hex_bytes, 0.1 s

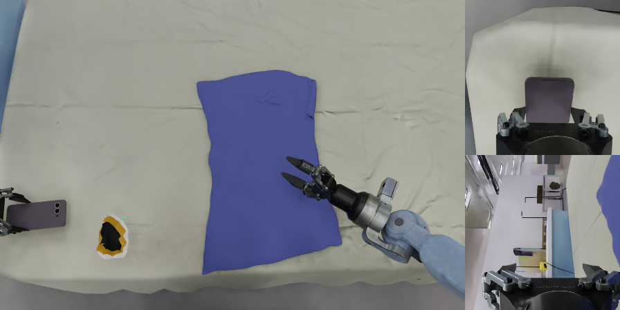R 115 915 319, -86 0 51, 0 100 0, 103. L -520 1082 240, 39 92 1, -12 4 99, 71. Camera 1122, 0 94 35, 100 0 0

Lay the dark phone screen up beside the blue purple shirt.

8008008008008008000006AE8007F484976C726B47
